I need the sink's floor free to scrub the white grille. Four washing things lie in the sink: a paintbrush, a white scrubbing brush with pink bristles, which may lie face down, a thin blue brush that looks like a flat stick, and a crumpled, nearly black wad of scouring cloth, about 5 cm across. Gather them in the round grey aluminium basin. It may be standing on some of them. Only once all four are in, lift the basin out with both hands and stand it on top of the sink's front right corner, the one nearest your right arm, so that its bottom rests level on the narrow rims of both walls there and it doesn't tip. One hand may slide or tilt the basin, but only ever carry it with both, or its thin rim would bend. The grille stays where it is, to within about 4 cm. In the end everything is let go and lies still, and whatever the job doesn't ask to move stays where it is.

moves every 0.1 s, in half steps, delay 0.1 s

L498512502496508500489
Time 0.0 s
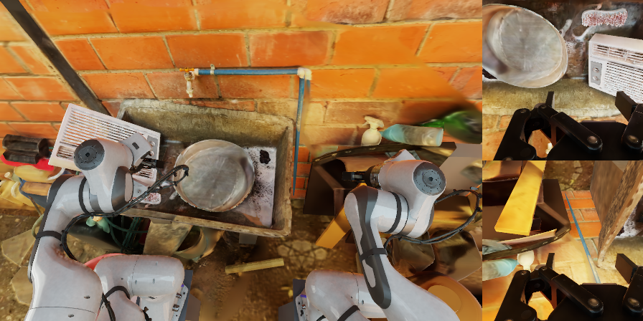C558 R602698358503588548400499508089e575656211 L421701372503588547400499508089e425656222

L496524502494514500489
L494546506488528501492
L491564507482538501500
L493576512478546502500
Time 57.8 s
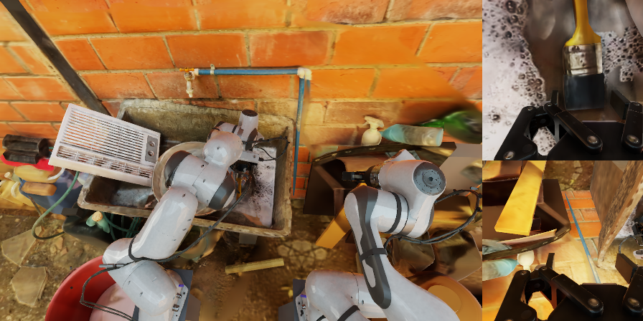C558 R602698358503588548400499508089e575656211 L507798426494598480402498519075e472674343

L502504494504498494460
L497510492502498496460
L495510492502498498460
L494510494502498498460
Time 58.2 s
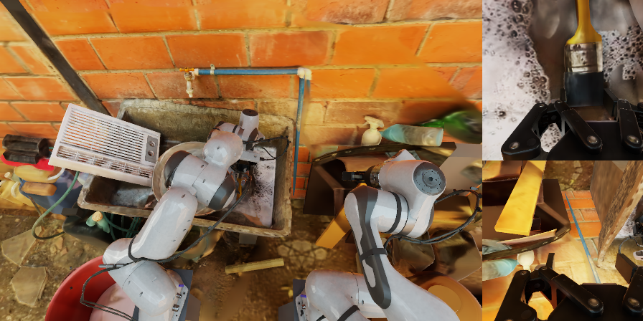C558 R602698358503588548400499508089e575656211 L508797426495598481402498519058e472673342

L494510494500498498460
L494510494
L494510494
L494510494
L494510494
L494510494
L494510494
L494510494
L494510494
L494510494
L494510494
L494510494
L494510494
L494510494
L494510494
L498498496
L502488498
L504474494
L507460492
L509440489
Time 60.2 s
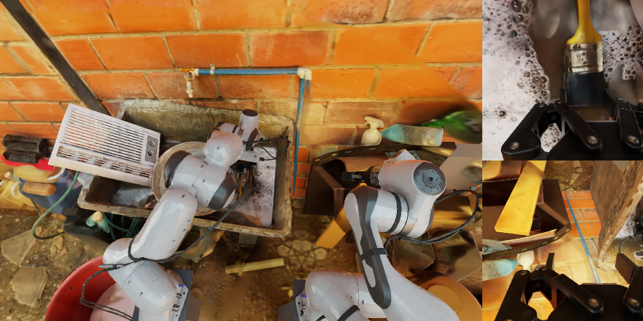C558 R602698358503588548400499508089e575656211 L508797426495598482402498519057e472672342

L511424483
L508422477
L504424474
L496444476
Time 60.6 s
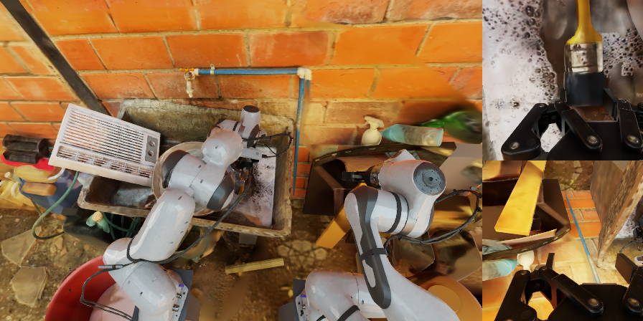C558 R602698358503588548400499508089e575656211 L511788426497598483402500519057e471669340

L490464479
L487478483
L487484487
L489486489
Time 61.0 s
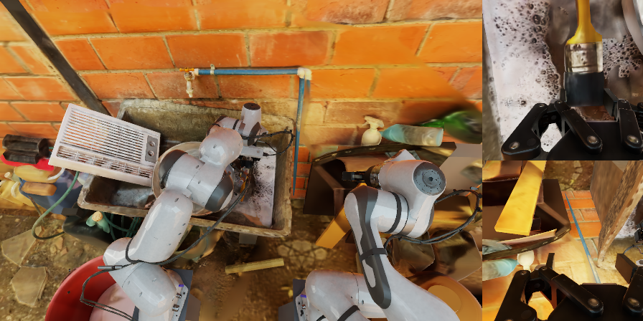C558 R602698358503588548400499508089e575656211 L512786424497598482402501518057e470666338

L489484489
L491484491
L492486493
L496492496
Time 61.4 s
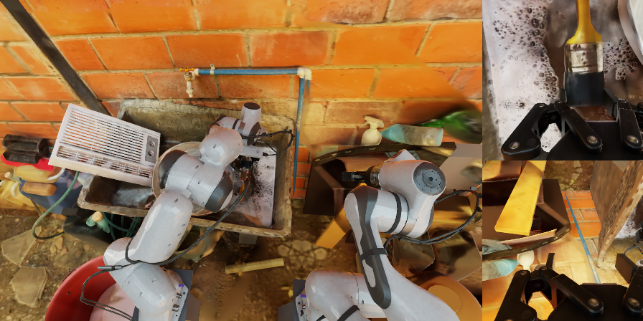C558 R602698358503588548400499508089e575656211 L511784423496598481402500518057e470665338

hold
hold
hold
hold
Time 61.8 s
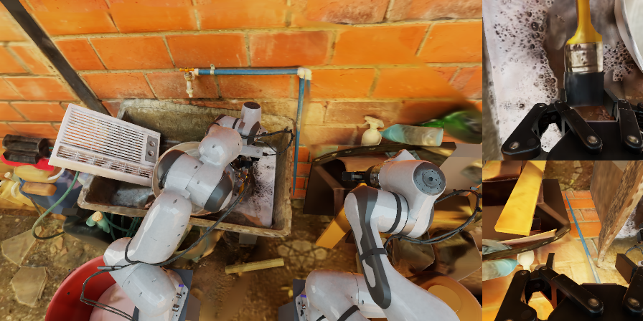C558 R602698358503588548400499508089e575656211 L510783423496598481402499518057e470664337

L502502504
L502502504
L502502504
L502502504
L502502504
L502502504
L502502504
L502502504
L502502504
L502502504
L502502504
L502502504
L502484504502498498490
L502468504502496498490
L498434502502484498490
L492406497502474498490
L475378492502464498490
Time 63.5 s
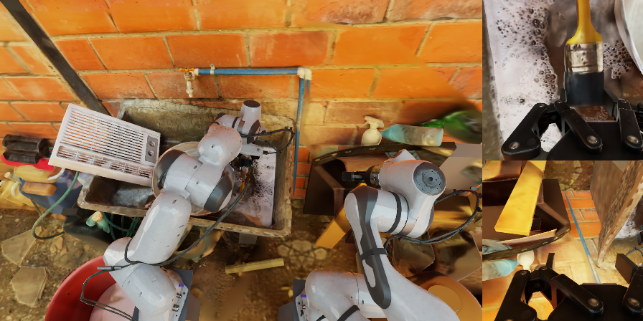C558 R602698358503588548400499508089e575656211 L510779425497598483401499513057e468662336

L459362485500456498490
L430372475500452496490
L408388467498450496490
L397426460498454496490
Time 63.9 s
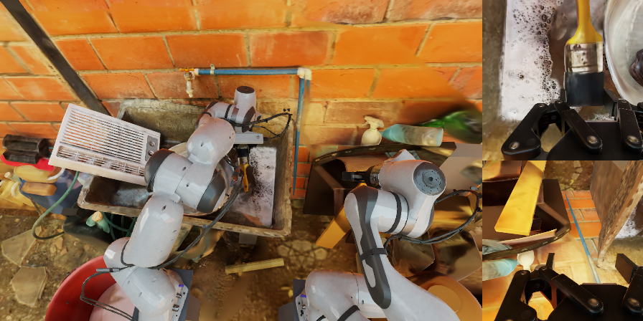C558 R602698358503588548400499508089e575656211 L502760428500599486400499490057e463654331

L395456458498458496490
L407478457498464494490
L413498463500464494490
L414508469502464494490
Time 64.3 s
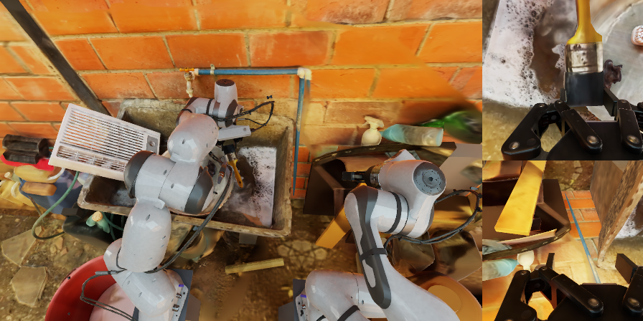C558 R602698358503588548400499508089e575656211 L486754425502599485404498471057e456646326

L418514474502466494490
L420522476505466492490
L421526478505464492490
L428530476505464492490
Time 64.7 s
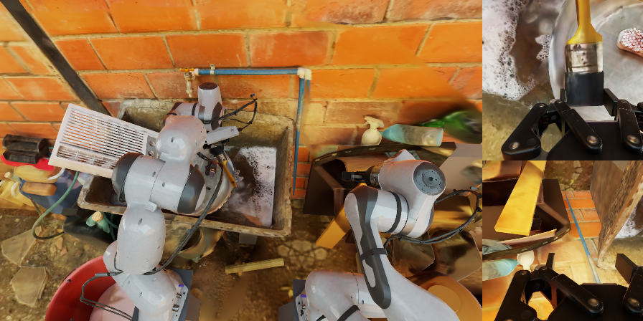C558 R602698358503588548400499508089e575656211 L473757424503599487409497458057e452644325

L430536477505468490490
L433540479505472490490
L437542479505476490490
L439548481505482490490
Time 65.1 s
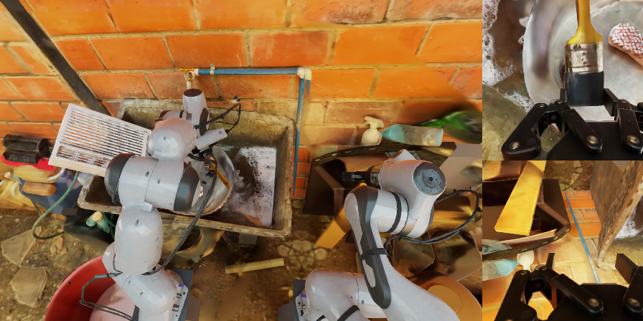C558 R602698358503588548400499508089e575656211 L459764423505599488417497444057e449643325

L441556483505488490490
L445558486505494492490
L451570488505500492490e484510523
L457576491505502492490e488516529
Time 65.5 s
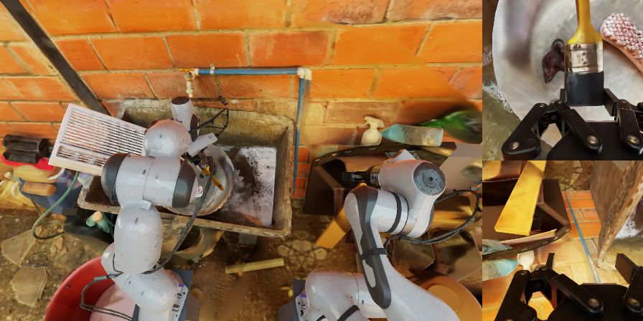C558 R602698358503588548400499508089e575656211 L450770421506599489420498440057e447643326

L469578492505502492490
L478564494505502492490
L492556495505502492490
L504548498505502492490
